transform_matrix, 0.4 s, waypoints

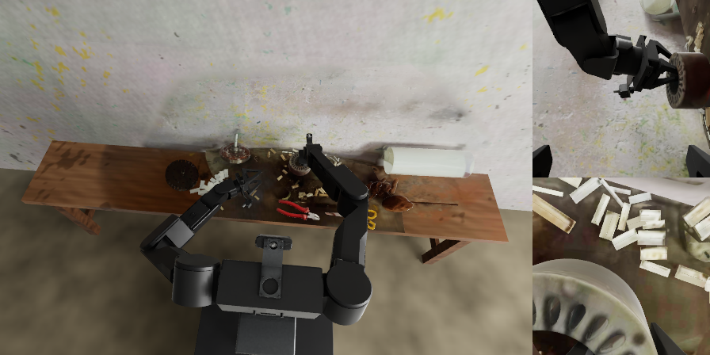R 655 -137 74, 29 0 -96, 11 -99 3, 31. L 487 79 187, 50 -86 2, 3 -1 -100, 84. Camera -168 5 1327, 50 3 -87, 8 -100 1
right matrix: 0.952 0.108 0.288 0.655 0.112 -0.994 0.005 -0.137 0.287 0.028 -0.958 0.074; gripper: 0.031
left matrix: -0.865 0.027 0.502 0.487 -0.502 -0.006 -0.865 0.079 -0.021 -1.000 0.019 0.187; gripper: 0.084

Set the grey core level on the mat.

right matrix: 0.944 0.090 0.318 0.669 0.086 -0.996 0.026 -0.129 0.319 0.003 -0.948 0.053; gripper: 0.000
left matrix: -0.866 -0.005 0.501 0.481 -0.501 0.011 -0.865 0.081 -0.001 -1.000 -0.012 0.175; gripper: 0.085
